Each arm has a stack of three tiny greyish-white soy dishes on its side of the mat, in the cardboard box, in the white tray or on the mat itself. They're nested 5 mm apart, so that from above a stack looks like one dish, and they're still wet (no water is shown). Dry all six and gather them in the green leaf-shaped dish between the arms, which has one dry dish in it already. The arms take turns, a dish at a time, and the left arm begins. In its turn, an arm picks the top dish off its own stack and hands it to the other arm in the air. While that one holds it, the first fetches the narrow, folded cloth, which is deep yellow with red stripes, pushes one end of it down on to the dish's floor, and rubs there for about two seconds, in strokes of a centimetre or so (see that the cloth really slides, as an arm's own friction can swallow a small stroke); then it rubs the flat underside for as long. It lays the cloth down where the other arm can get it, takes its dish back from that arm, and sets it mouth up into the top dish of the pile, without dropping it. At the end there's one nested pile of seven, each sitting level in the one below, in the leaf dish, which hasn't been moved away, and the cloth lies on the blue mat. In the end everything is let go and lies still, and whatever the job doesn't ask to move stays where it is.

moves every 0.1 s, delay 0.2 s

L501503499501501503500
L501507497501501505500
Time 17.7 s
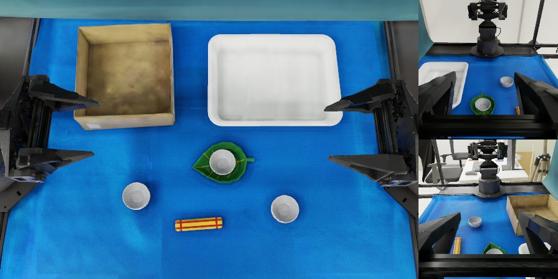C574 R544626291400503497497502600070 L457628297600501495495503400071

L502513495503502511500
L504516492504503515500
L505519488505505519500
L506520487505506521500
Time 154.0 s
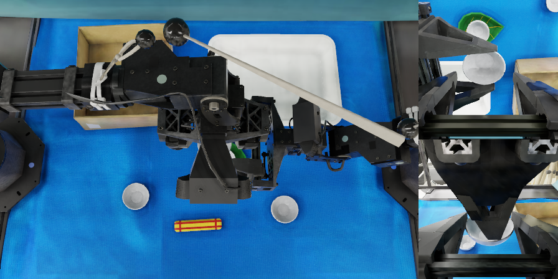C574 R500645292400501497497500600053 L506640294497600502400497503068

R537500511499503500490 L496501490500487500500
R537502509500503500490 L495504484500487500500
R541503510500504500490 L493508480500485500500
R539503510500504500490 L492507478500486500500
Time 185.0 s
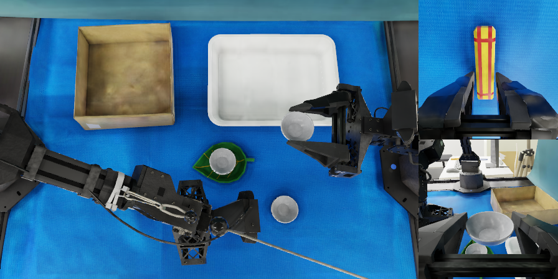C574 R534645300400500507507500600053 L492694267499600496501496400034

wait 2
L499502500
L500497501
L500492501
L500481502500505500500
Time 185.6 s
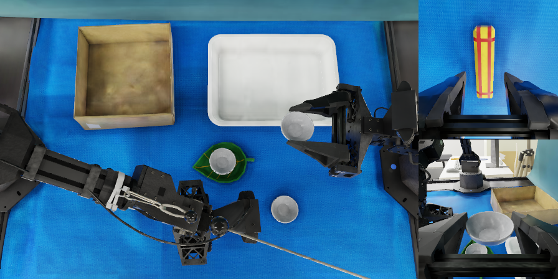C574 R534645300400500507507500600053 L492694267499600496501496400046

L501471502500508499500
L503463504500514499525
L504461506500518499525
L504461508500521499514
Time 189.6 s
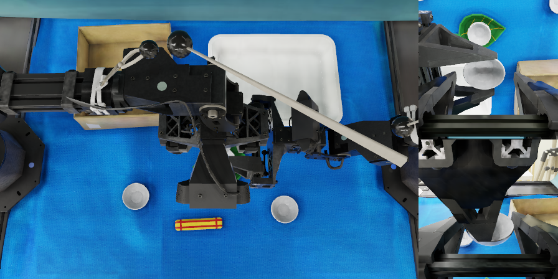C574 R500647294400503498498501600053 L507644293498600503400498505070

R498491497 L499504500
R499494498 L499502500
R500495499 L499503500
R500496499
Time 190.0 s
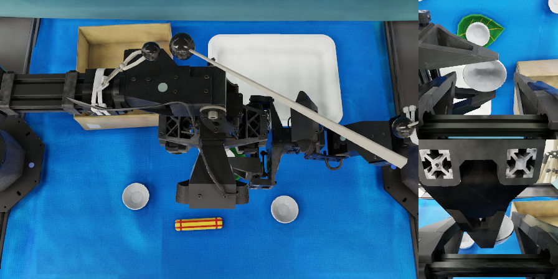C574 R499646293400502498498500600053 L506644293497600503400497505070

R500496500
hold
hold
hold
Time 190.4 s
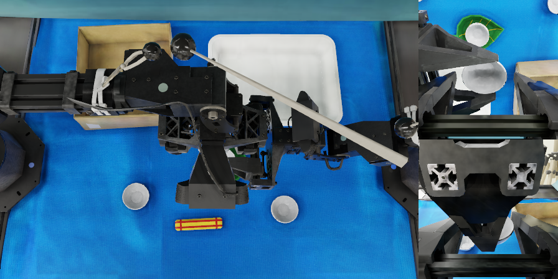C574 R499645293400501497497500600053 L506645293497600503400497505070

hold
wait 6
L500500500500500501460
L500500500500501501460
L500500500500500500460
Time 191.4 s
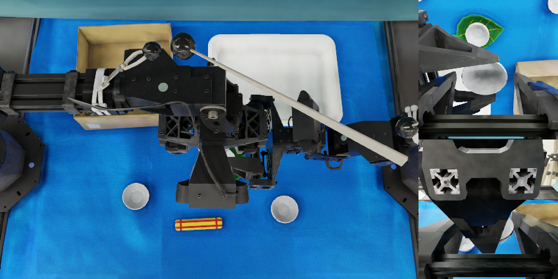C574 R499644293400501497497500600053 L506645293497600503400497505063

L500500500499500500460
L500499500500500500460
L500500499500501500460
R501501500499501499518
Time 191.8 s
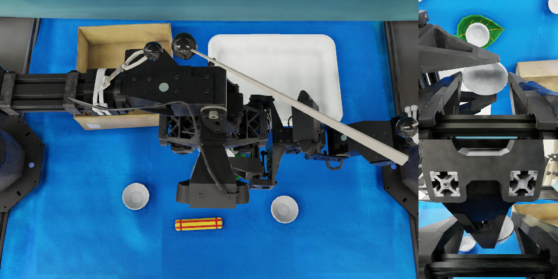C574 R499644293400501497497500600053 L506645293497600503400497505055

R500500500500500500518
R500501499500500499516
R500501499
hold
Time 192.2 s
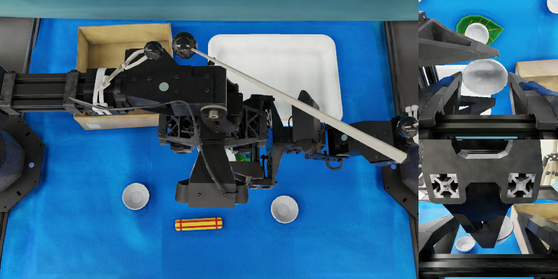C574 R499644293400501498498500600069 L506645293497600503400496506055

hold
hold
R508500500
R515500500
R529502500
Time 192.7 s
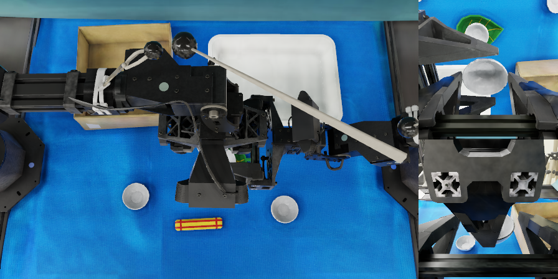C574 R499644293400501498498500600070 L506645293497600503400497506055

R538504500 L500500500
R536505500
R537506500 L501505503500497500490
R541507501 L501512507500495501490
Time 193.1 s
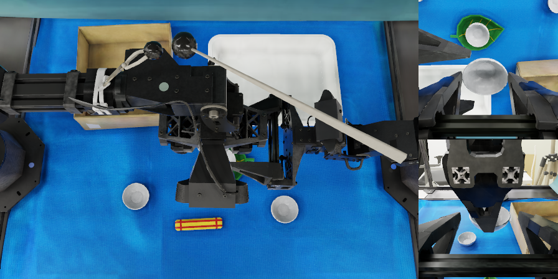C574 R506643293400500498498500600070 L506645293497600503400497506055

R543506500 L501516508500495501490
R544506500 L502523511500492501490
R544508500 L503528514500489501490
R544510501 L503530514500488501490
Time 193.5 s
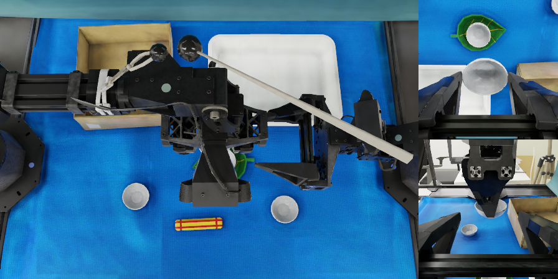C574 R521641292400499497497500600070 L507648294497600503400497502055

R543510501499501497500 L502527512500487501490
R543510501499502497500 L501524508500486501490
R537511501499501496500 L500518505500487501490
R530513500500500496500 L499518504500486501490
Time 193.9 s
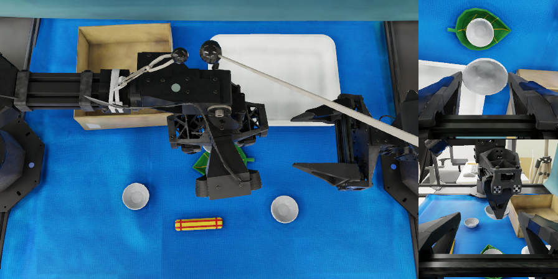C574 R536640292400497498498500600070 L508656298497600502401497488055

R524513500500500496500 L499518504500484501490
R514512502499501496500 L499519505500482501490
R506513502499501496500 L499520504499482501490
R501513502500501495500 L498520503500482501490
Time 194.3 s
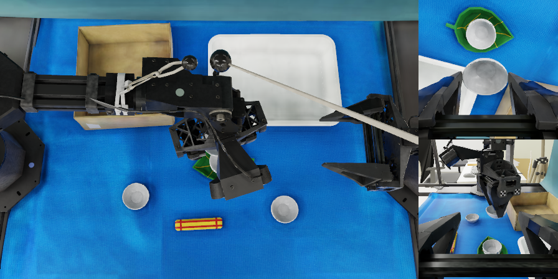C574 R547640292400497497497500600070 L508661299497600502404497471055

R500513502500501496500 L499519503500481500490
R500511501500500496500 L499519503500482501490
R500512501500500496500 L499517504500484501490
R500510501499501496500 L499514503500488501490
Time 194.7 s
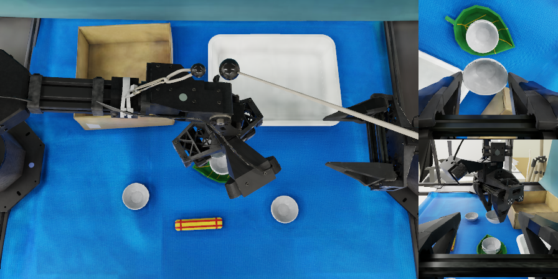C574 R548640292400497498498500600070 L508667300496600501413497450055

R500507502 L499512503500490500490
R500504500 L498512503500490501490
R500502499 L499512503500490501490
L498510503500492501490
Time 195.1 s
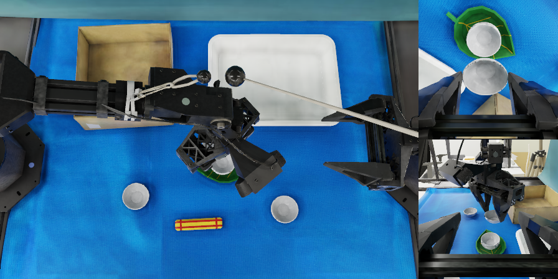C574 R548642293400500499499501600070 L507671301496600500421497439055

L499509503500493501490
L499508504500493501490
L498507504500495501490
L498505503500497500490
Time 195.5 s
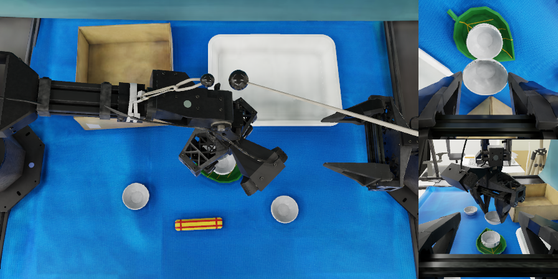C574 R548643292400501499499501600070 L507673301496600500427497432055

L498503503
L499502502
L499501503
L499501503
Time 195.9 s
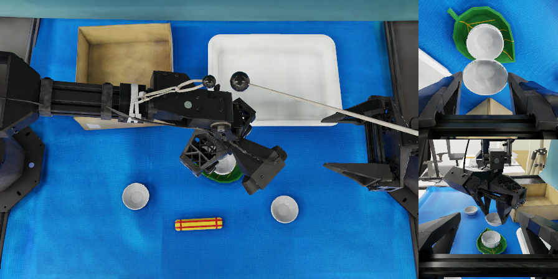C574 R548643292400501499499501600070 L507675301496600499428497430055

L499501502
hold
hold
hold
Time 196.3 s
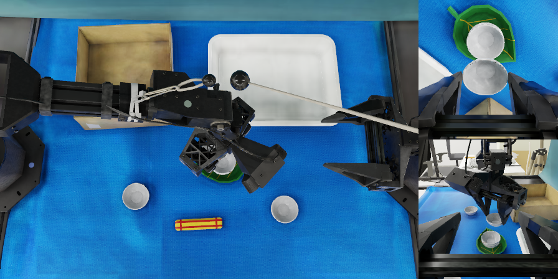C574 R548643292400501499499501600070 L507675302496600499429497430055

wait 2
L503502498
L505506495
L509512491500501500490
L511516489
L511515488500503500490
L510514489
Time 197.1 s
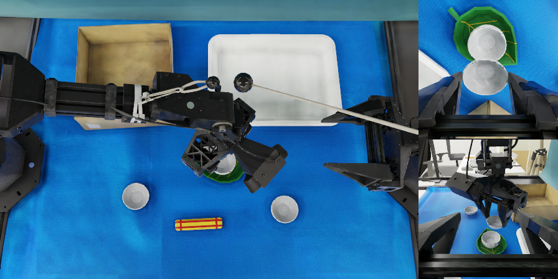C574 R548643292400501499499501600070 L507678302495600499430496429055

L507512492
L506511493
L505510494
L504509494500502500490
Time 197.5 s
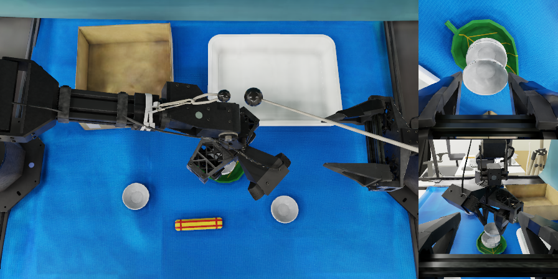C574 R548643292400501499499501600070 L509682300495600499429496430055

L503509494
L503508495500503499490
L502508495
L500506495
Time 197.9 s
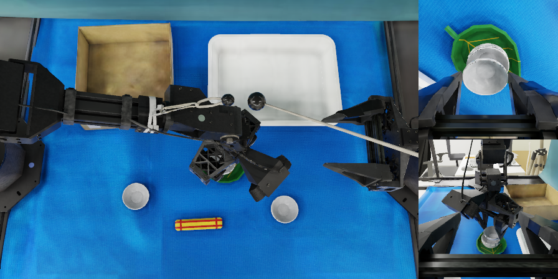C574 R548643292400501499499501600070 L510685300496600499429497430055

L499505495
L499504495
L499505495
L499503495
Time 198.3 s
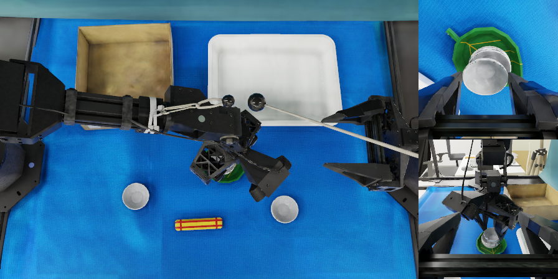C574 R548643292400501499499501600070 L511686300497600499429497430055

L499503495
L500502497
hold
hold
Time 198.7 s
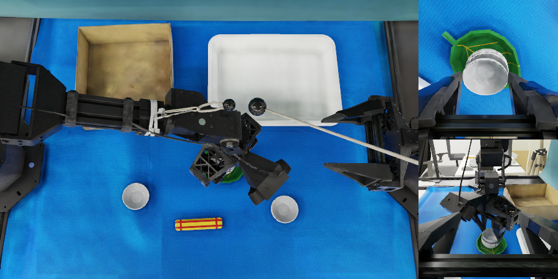C574 R548643292400501499499501600070 L511686299496600500428497431055

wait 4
L500501501
L499503501
L499505500
L499505501
L499504501
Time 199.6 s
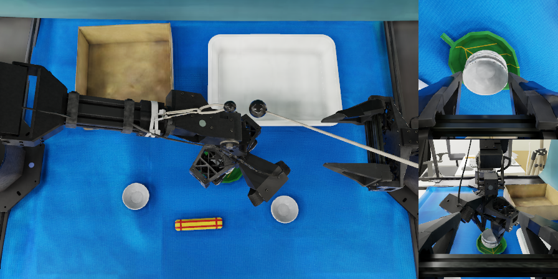C574 R548643292400501499499501600070 L511687298496600500427497432055

L499502501
hold
hold
L499502501
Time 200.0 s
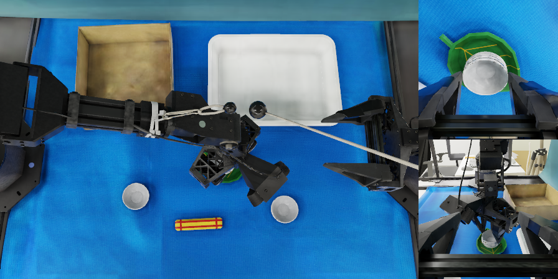C574 R548643292400501499499501600070 L511688298496600499427497432055

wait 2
L500501500500500501514
L500500500500500501514
L499501500500500501512
L502498500
L502498500
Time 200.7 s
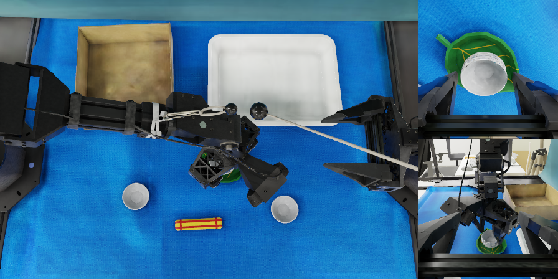C574 R548643292400501499499501600070 L510689298495600499427496432067

L502497500
L502497500
R499501498501499498500 L502493500
R498503497501498496500 L502489500
R496506493502497490500 L499482500500498495500
R494506490502496487500 L497475500500496492500
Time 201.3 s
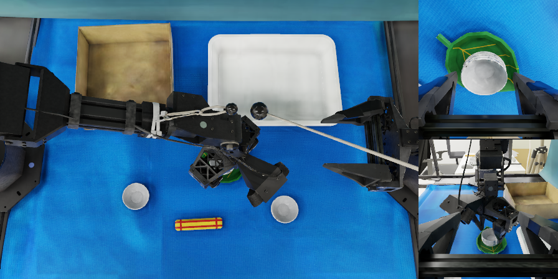C574 R548644292400503498498501600070 L510688298494600499427496432068

R493508486503494484500 L492470500499493486500
R492508485503493483500 L487472499499492483500
R492508485504493482500 L483476499498491480500
R491509485504493481500 L482477499498490479500
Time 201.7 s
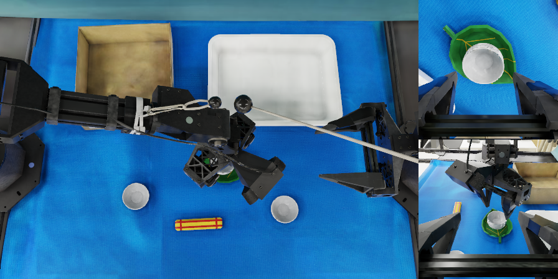C574 R546649288403521493493499600070 L508682298504600499430503428068

R492510484505493481500 L480480500497489479500
R492510485505493481500 L481480499497490479500
R492509485505493481500 L480481500496490479500
R491509485505492482500 L480481500495491479500
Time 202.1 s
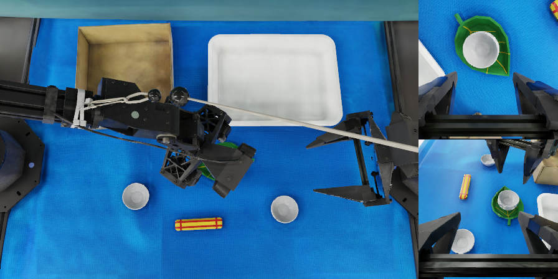C574 R544655283412545487483496599070 L502674298529596499442517421068

R491508484505492482500 L480483499494491479500
R491508484504493482500 L480483499494491479500
R492508484505492482500 L480485499493491480500
R492507486506492483500 L480485499493492481500
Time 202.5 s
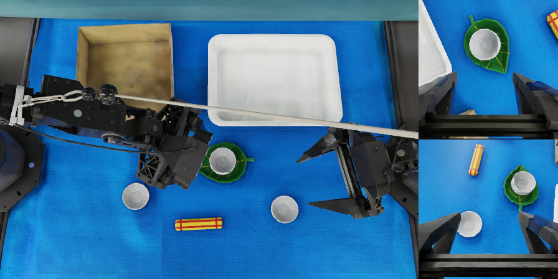C574 R542661278427567484473494596070 L494667298553585498456526414068

R493509488507492483500 L480485499493493480500
R494510490508492483500 L479486499492493480500
R495512494508491483500 L480486498491494480500
R496513496508491483500 L479487498491494481500
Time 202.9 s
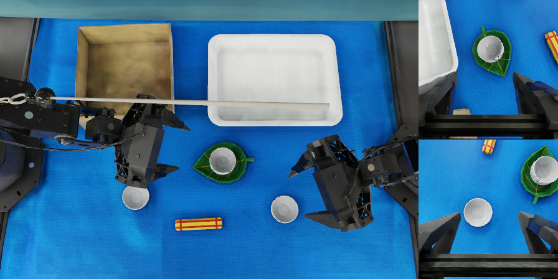C574 R540667273445582483464495593070 L488661299570571498470527409068

R497513497507492483500 L480487498491495481500
R497513497507492483500 L480488499490495481500
R496512496506491484500 L480489499490496481500
R496512496506490484500 L479489498490497481500
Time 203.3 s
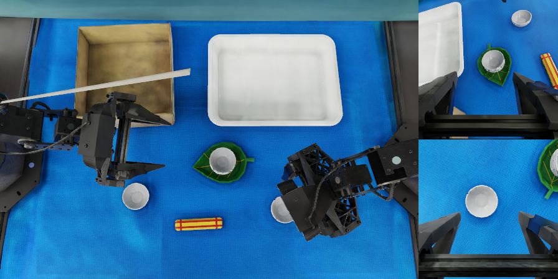C574 R540674272468594488453495588070 L481654298586551498483525405068

R496510497504492485500 L480490498490498482500
R496507497503493487500 L482492498491499485500
R497503497502495491500 L486496498493499489500
R496499498501496495500 L488499499494500492500
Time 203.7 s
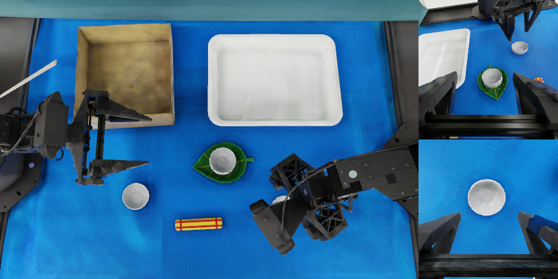C574 R540683271494600494442501582070 L473648298597525497493515401068

R496496498501497498500 L489501499495500493500
R496494498 L491502500496500494500
R496493498500498500500 L492503500496500495500
R496493498 L493503500496499496500
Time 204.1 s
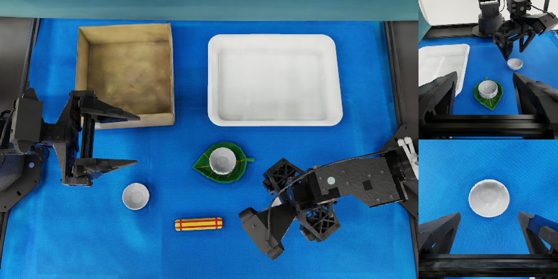C574 R540686271504600496439505579070 L469645298599511496495509401068

R496493498 L493503500496499496500
R496492498 L493504500496500496500
R496491498 L495506499497501498500
R496491499 L497509500
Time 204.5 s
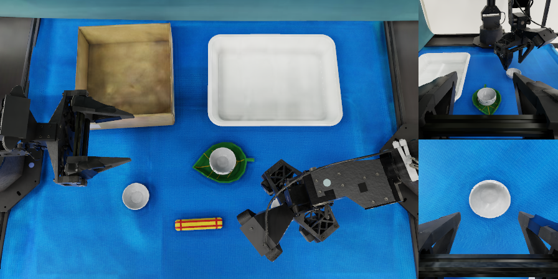C574 R540687271506600497438506579070 L467643298600503497497505400068

R496491499 L498511501499500503500
R496491498 L499511502500499503500
R497493499 L499512501500499504500
R498495499 L499511501499500503500
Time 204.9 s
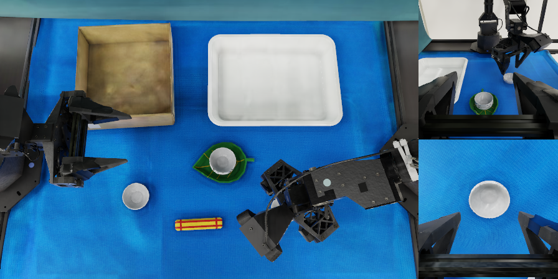C574 R540686270505600497438506578070 L466642297600499495495504400068

R499498499 L499509500
L499506500
L500502501
hold
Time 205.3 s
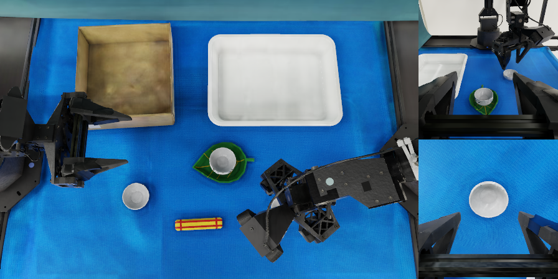C574 R539684270504600496438505578070 L466644297600501495495504400068

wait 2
R500504500
R500508500
R501514500
R503518500
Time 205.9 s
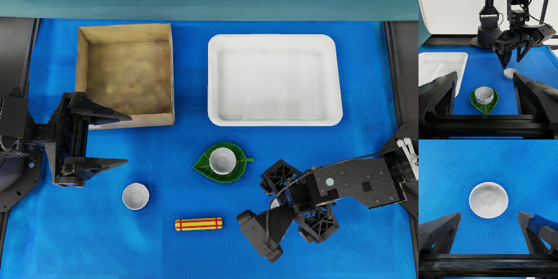C574 R539684270503600496438505578070 L466644298600502496496503400068

R505520501501500497500
R506518501501500497500
R507516502501500497500
R507516502501500497500
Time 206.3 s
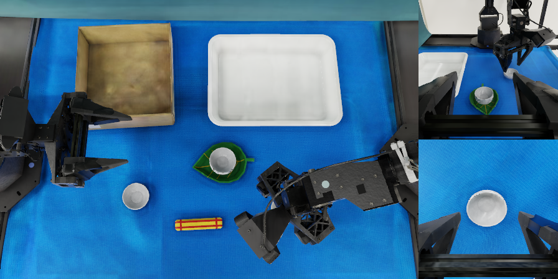C574 R537688269501600496438504578070 L466644298600502496495503400068

R507516502
R507516502
R507512502
R507509502
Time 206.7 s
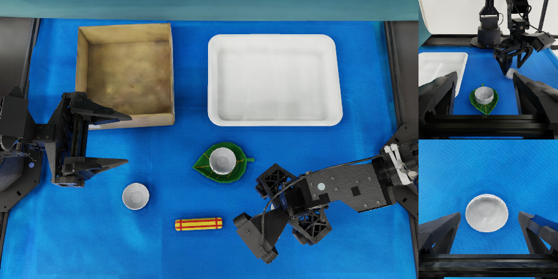C574 R537691269501600496438504578070 L466644298600502496496503400068

R508508502
R507507502
R507508503
R507507503
R506506502
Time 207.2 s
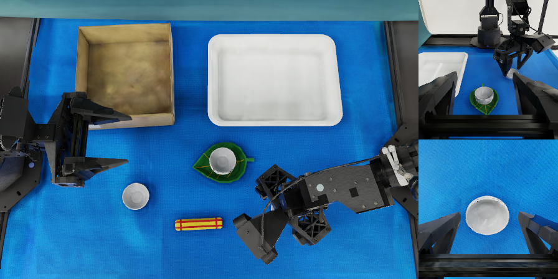C574 R537691269501600496437504578070 L466644298600502496496503400068

R503504502
R502502501
hold
hold
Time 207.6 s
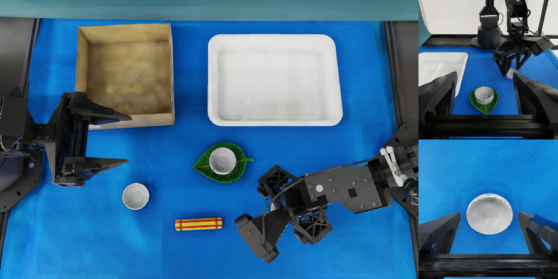C574 R539693270503600497437505578070 L466644298600502496496503400068

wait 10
R500499500500500500460
R500499501500500500460
R500500500500500500460
R499499500500500500460
